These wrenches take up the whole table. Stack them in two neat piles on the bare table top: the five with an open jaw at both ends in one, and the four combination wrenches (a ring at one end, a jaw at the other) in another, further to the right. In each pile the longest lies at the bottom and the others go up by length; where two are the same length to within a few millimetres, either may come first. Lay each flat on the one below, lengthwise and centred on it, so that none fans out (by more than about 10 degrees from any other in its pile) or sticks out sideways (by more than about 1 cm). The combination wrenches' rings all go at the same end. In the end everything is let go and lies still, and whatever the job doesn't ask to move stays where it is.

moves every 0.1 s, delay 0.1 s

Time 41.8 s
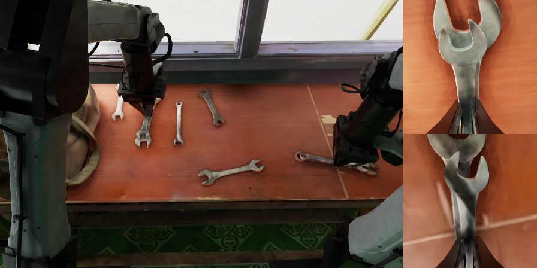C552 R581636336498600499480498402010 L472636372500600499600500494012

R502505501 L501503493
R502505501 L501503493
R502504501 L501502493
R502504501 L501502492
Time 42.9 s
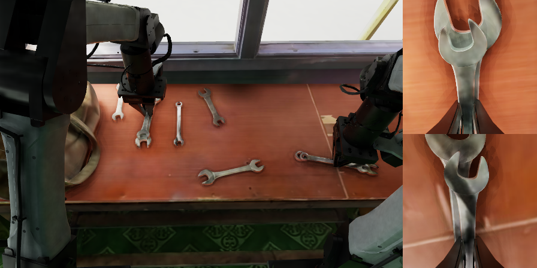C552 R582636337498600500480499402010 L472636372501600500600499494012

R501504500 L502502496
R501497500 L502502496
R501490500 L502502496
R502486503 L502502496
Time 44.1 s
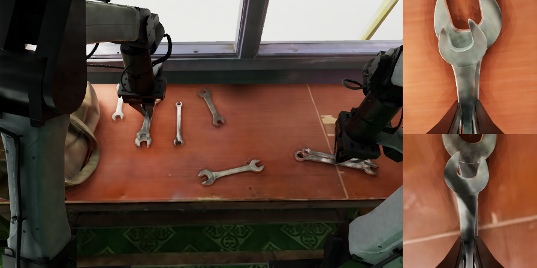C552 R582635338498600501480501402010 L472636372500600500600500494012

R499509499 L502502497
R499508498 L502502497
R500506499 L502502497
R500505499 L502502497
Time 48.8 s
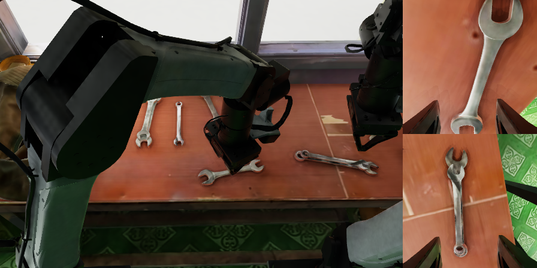C552 R582610335518598494479498402048 L521634332498600499545500411048

R500497501 L508510499500514499500
R501497501 L508511499500515499500
R501497501 L507510499499515499500
R500498501 L506510499499513499500
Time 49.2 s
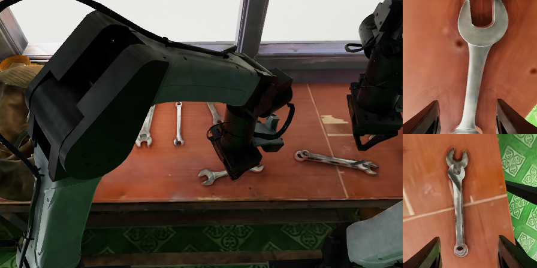C552 R582610335519598494479498402048 L522636331498600499535500406048

L505510500500511499500
L505510501500510499500
L505508501500508499500
L505505501499506499500
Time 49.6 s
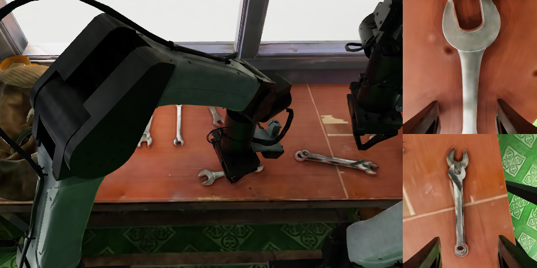C552 R582610335519598494479498402048 L522638331498600499528500404048

L505505501499505499500
L505505501499503499500
L505505501
L505505501
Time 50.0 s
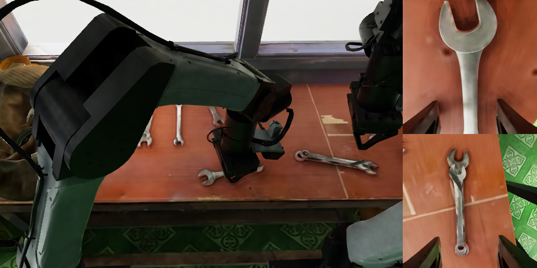C552 R582610335519598495479499402048 L522638331498600499526500403048

L505505501
L505505501
L504505501
L504505501499502500460
L504505501499501500460
L503505500499501500473
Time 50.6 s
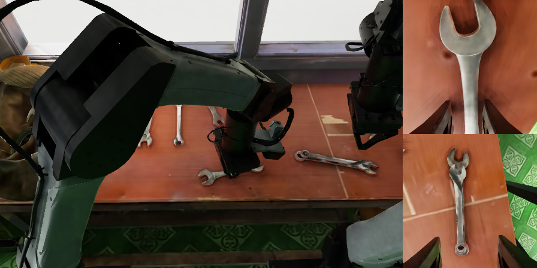C552 R582610335519598495479499402048 L522638332499600500525500403011

L502505499499501500490
L502505499499501500490
L502505499499501500490
L505493501
L507481503
L502468508500493499490
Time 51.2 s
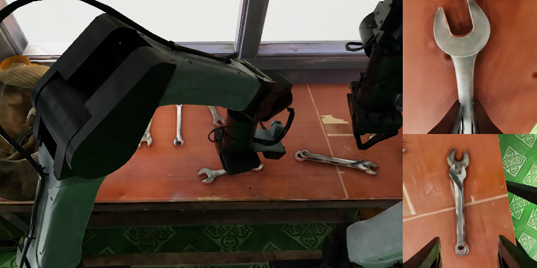C552 R582610335519598495479499402048 L522638331497600498525499403011

L497457512501485497490
L488456520503480496490
L480456526505477494490
L482458526506480493490
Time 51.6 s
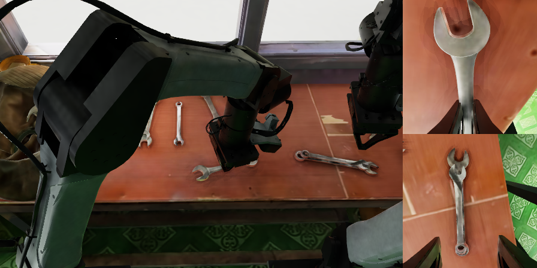C552 R582610335519598495479499402048 L517632333493600494538497408011

L479464527506481493490
L475472528505481495490
L474477527505482495490
L470479527504482496490
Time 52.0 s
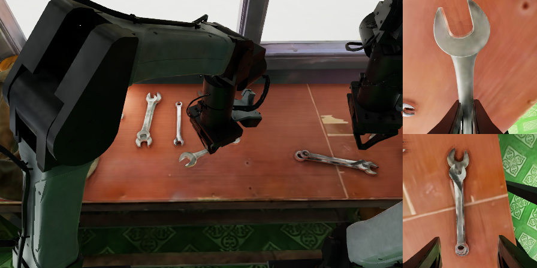C552 R582610335519598495479499402048 L508628342496600496555499417011

L468479526504482496490
L471480524504483496490
L469480524504482497490
L469480525505482497490
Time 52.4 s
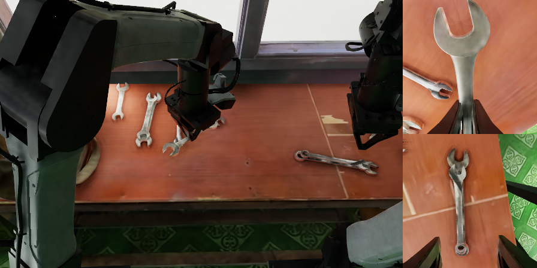C552 R582610335519598495479499402048 L496628350497600495570499429011

L471480524505483497490
L469480526505482497490
L468480528505481497490
L471480528505483497490
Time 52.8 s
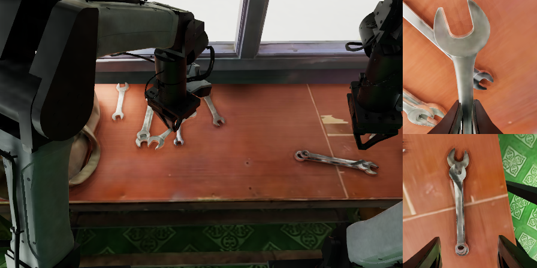C552 R582610335519598495479499402048 L485628356497600495582499443011

L471481531505481497490
L472483530505480498490
L478487524504483498490
L482495520503482499490
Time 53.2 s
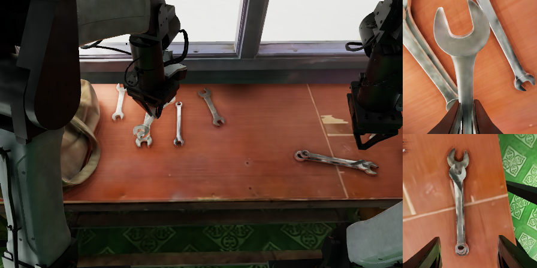C552 R582610335519598495479499402048 L476626363499600497590500457011

L486499517503482499490
L488500517503483499490
L489500515503482499490
L492500514504482499490
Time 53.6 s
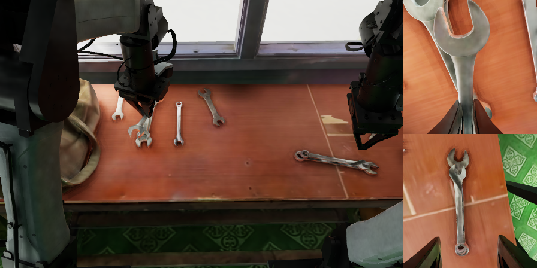C552 R582610335519598495479499402048 L472629365498600495596500471011

L495500513504483499490
L496500510503485499490
L496501507502486499490
L496502505502487499490
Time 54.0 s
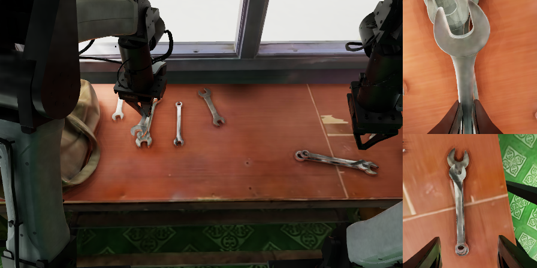C552 R582610335519598495479499402048 L472631367499600497599500485011

L496501504502490499490
L496501502501493499490
L496500502501495499490
L497499503501496499490
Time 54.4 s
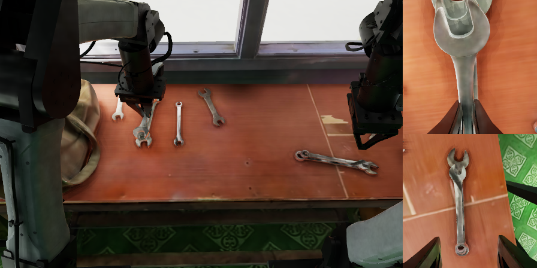C552 R582610335519598495479499402048 L472633367499600498599500490011

L497498503501496499490
L497497503501497499490
L497496503501497499490
L497496503
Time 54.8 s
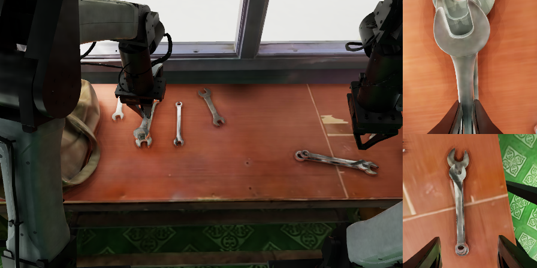C552 R582610335519598495479499402048 L471633367499600498600500491011

L497496503
L497496503
L497496503
L497496503
L499496502
L500496502
L501496502
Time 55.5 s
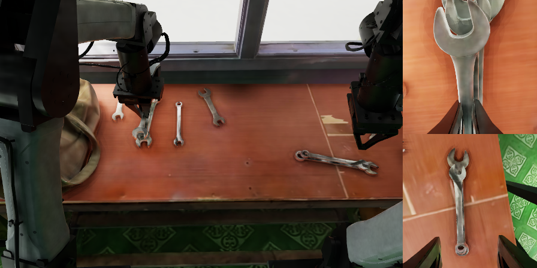C552 R582610335519598495479499402048 L471633368500600498600500493011

L501496502
L501496502
L501496502
L501496502
L501496502
L500496502
L501497502
L501497502
L500497502
L500497502
L500497502
L500496502
L500497502
L502499501
L503501499
L503502499
L504504497
L504506494500501500490
L504506494
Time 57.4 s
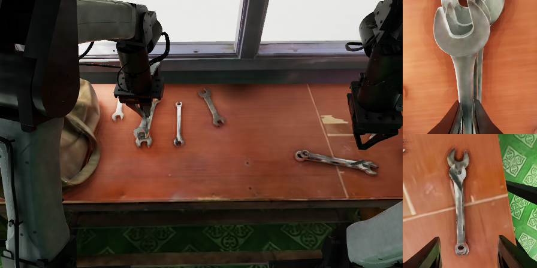C552 R582610335519598495479499402048 L471634368500600499600500494011

L504505494
L504504496
L504503495
L504503495
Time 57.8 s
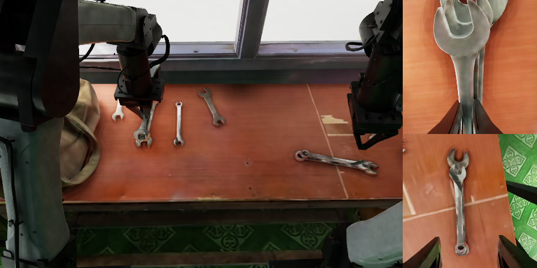C552 R582610335519598495479499402048 L471635368500600499600499494011

L504502495
L504502495
L504502495
L504502495
L504502495
L503502495
L503502495
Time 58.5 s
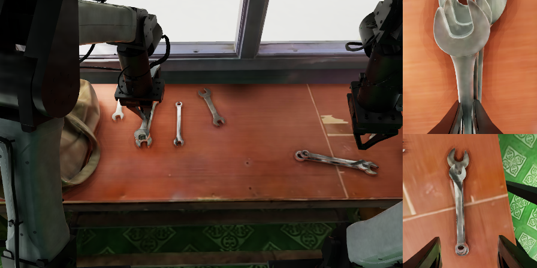C552 R582610335519598495479499402048 L471635368501600499600499494011

L502502495
L501502496
L501502497
L501502497
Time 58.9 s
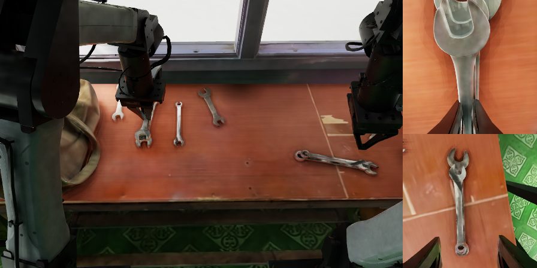C552 R582610335519598495479499402048 L472635367501600499600499494011

L501502497
L501502497
L501502497
L501502497
L500499497499501501514
L500497498
L500497499499501500536
L499496501500500500525
L498496502500500500512
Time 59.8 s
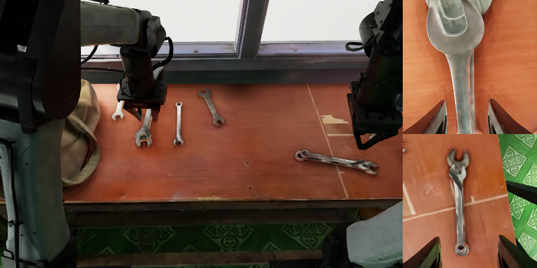C552 R582610335519598495479499402048 L473635367500600499600499493047

L498496502
L498496502
L498496502
R491502504501491501500 L499484506
R481504507501483502500 L500472509
R469507509500478503500 L496466516504499499500
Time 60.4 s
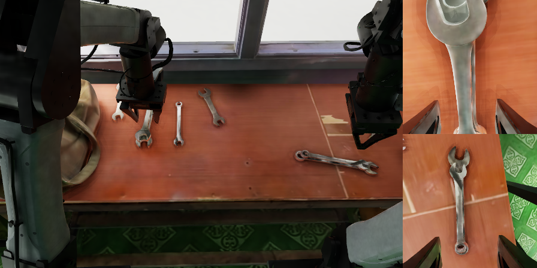C552 R580609336519598497485500401048 L472632365499600495600500493047

R463511511499477504500 L491468520507498499500
R466513507497481504500 L487474515505497499500
R465515506496482504500 L478479519506497499500
R463518508496482504500 L470483525507496499500
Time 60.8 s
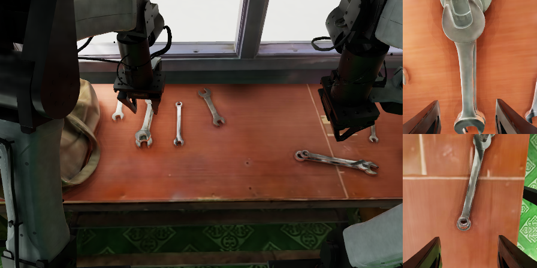C552 R569609340518598503507502400048 L471628368500600497600500494047

R463519509495482504500 L467487525507497500500
R462519509495482504500 L467496527507498500500
R460517511495482503500 L467506528506498500500
R462515513496482503500 L468511527505499500500
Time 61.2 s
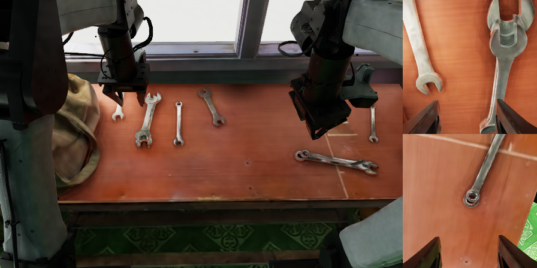C552 R556613343515599504527500404048 L461627373501600502600499499047

R461513515497482504500 L470517523503498500500
R460513516497482504500 L474518521503499501500
R461512515497482503500 L478516518502498501500
R460513515497482503500 L482516513502498501500
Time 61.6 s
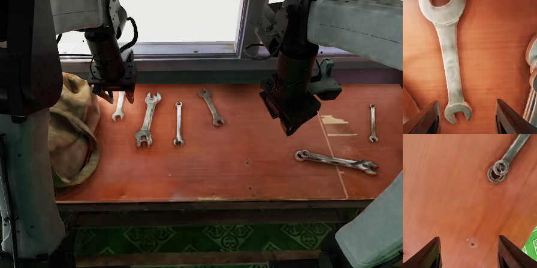C552 R544615348512599505545499410048 L454632379501600506600499502047

R459513515497481503500 L485516511502498501500
R461513515497482503500 L487515508502497501500
R460514514496481503500 L489517502
R459515515496480503500 L490518500498497501500
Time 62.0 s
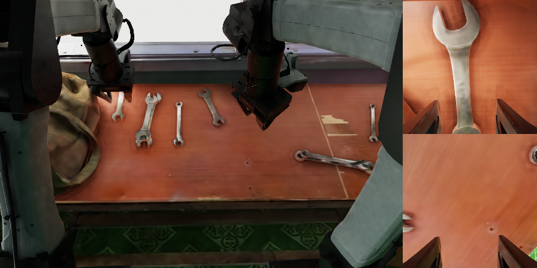C552 R532617352510599506560499420048 L453635382501599510600499503047

R460515514496481503500 L490517499498497501500
R460515513496481503500 L490513500499497501500
R459515513496480503500 L490510500498498501500
R460515513496481502500 L490508500
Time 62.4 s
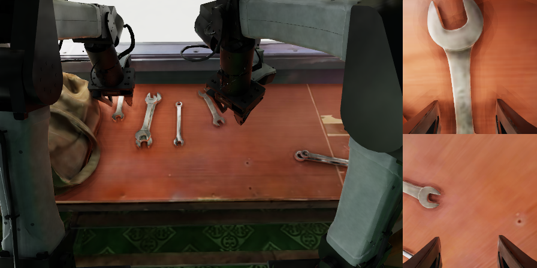C552 R519619357506600507574500433048 L453638381501599510600499503047

R460517512495480502500 L490507501
R460517512495480501500 L490507501499497501500
R463517509494480501500 L490507501499497501500
R462518509494478501500 L490507501498497501500
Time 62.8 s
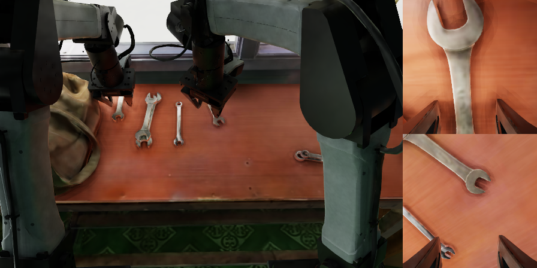C552 R504622362503600507587501450048 L453638382501599510600499503047

R460519510494476501500 L490506500498498501500
R469519507494480501500 L490506501
R477527504494481501500 L490506501
R484531502494483500500 L490506501498497501500
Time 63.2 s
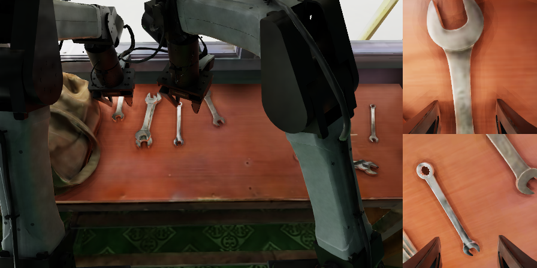C552 R495624365501600505594501466048 L453638382501599510600499503047

R486534502494484500500 L490506501498497501500
R486533500495485500500 L490506501498497501500
R489525500496489501500 L490506501
R491522500496487501500 L490506501
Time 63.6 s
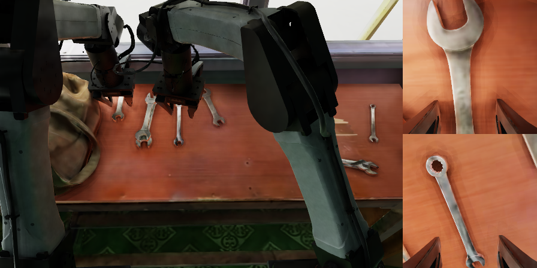C552 R492631366502600502598498478048 L453638382501599510600499503047

R492521501496486501500 L491506502
R492523501495484501500 L493506501
R493524499495485501500 L495506499
R494523498495487501500 L496506498
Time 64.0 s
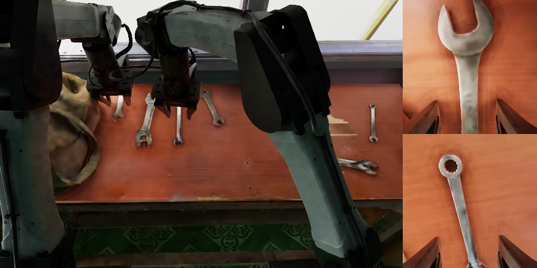C552 R491633366502600501600498492048 L451638382501599510600498505047

R495522498496488501500 L496506498
R496523498496489501500 L496506498
R497522497496492501500 L496506498
R499521495495494500500 L496506498
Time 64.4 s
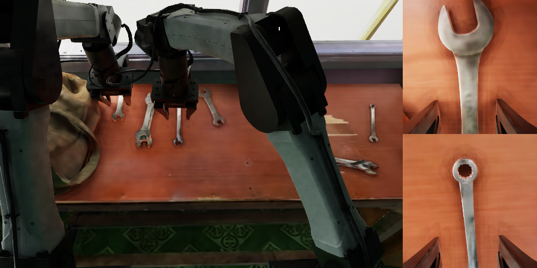C552 R490634367500600502600500499048 L451638382501599510600498505047

R500521494494496499500 L496506498
R501521494494497499500 L496506498
R501520494495498499500 L496506498
R500518495495498500500 L496506498
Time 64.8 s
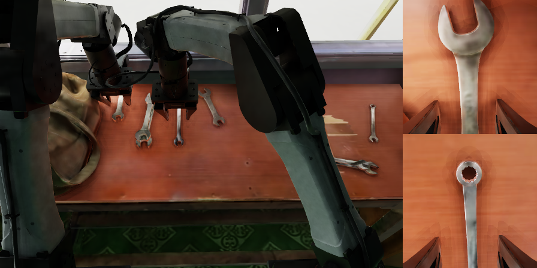C552 R490635367501600502600499501048 L451638382501599510600498505047

R500517494495498500500 L496506498
R500517494495498500500 L496506498
R500517494495499500500 L496506498
R500517495495499500500 L496506498
R501517495495499500500 L496506498
R500517495495499500500 L496506498
R500517495495499499500 L496506498
R501517495495499499500 L496506498
R500517495496499500500 L496506498
R499516496496499500500 L496506498
R500516494495499500500 L496506498
R500516495495499500500 L496506498
R500516495495499500500 L496506498
R500516495495499500500 L496506498
R500516495496499500500 L496506498
R500516495496499500500 L496506498
R501516495495499500500 L496506498
R501516495495499500500 L496506498
R500516495495499500500 L496506498
R500516495496499499500 L496506498
R500518495496499500500 L496506498
R500520495495499500500 L496506498
R500522494495499500500 L496506498
R501523494495499499500 L496506498
R502523493495499499500 L496506498
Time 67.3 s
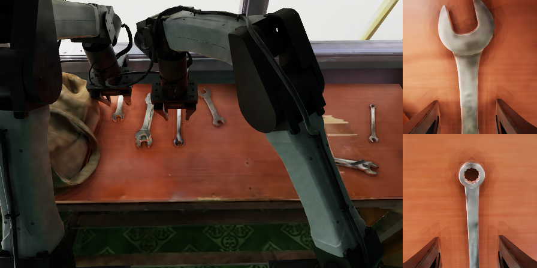C552 R489636368500600502600500501048 L451638382501599510600498505047

R502523492494499499500 L496506498
R503523492494499499500 L496506498
R503522492494499499500 L496506498
R503522492494499498500 L496506498
R503522492494499499500 L496506498
R503522492494499499500 L496506498
R503522492494499499500 L496506498
R503522492494499499500 L496506498
R503522492494499498500 L496506498
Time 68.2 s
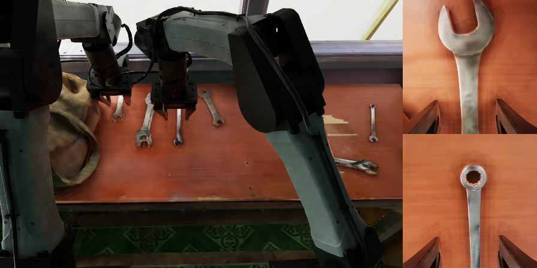C552 R489636368500600502600500501048 L451638382501599510600498505047

R503519493495499498500 L496506498
R502515494496499499500 L496506498
R502513495496499499500 L496506498
R502513494496499499500 L496506498
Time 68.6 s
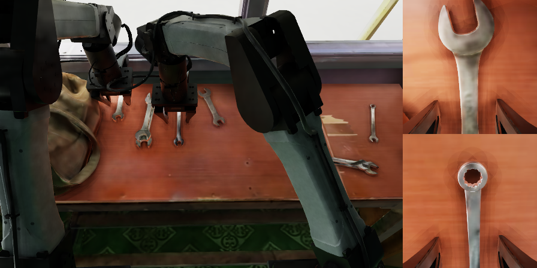C552 R489638367501600501600499501048 L451638382501599510600498505047

R502512495496499499500 L496506498
R502512495496499499500 L496506498
R502512495496499500500 L496506498
R502513495496499500500 L496506498
R502513495496499499500 L496506498
R502513495497499499500 L496506498
R502513495497499499500 L496506498
R502513495496499499500 L496506498
R502512495496499499500 L496506498
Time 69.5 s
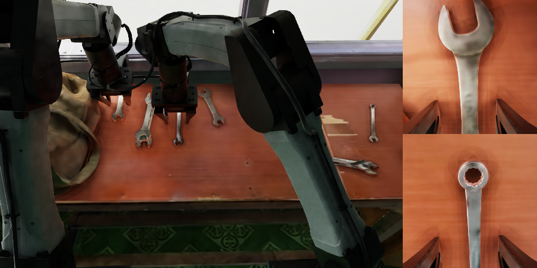C552 R489638367500600500600500501048 L451638382501599510600498505047

R501512495497499499500 L496506498
R502512495497499499500 L496506498
R502512495496499499460 L496506498499500501460
R501512495496499500460 L496506498499500501460
R501512495496499500475 L500506498499501500474
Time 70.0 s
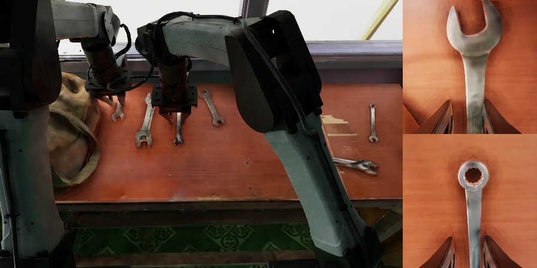C552 R489638367500600500600500502009 L450638382500599510600499506013

R502512495497499499492 L502506497499501500488
R502512495497499499493 L502506497499501500488
R502512495497499499493 L502506497499501500488
R502512495497499499493 L502506497
R499500498496499499493 L502494500
R497488500496499500493 L502482504
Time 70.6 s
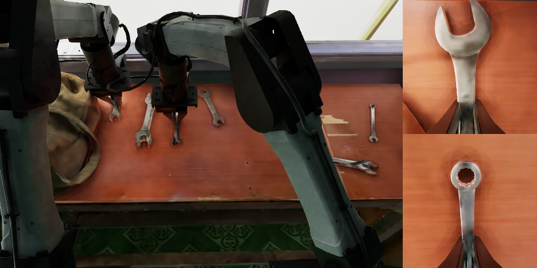C552 R490638367501600499600499502008 L450638382500600510600499506013

R503475500498492501493 L504469504500502500490
R511468498500485502493 L506458503503503500490
R524468492500482502493 L508456503505503500490
R531463489501482503493 L511455502507503499490
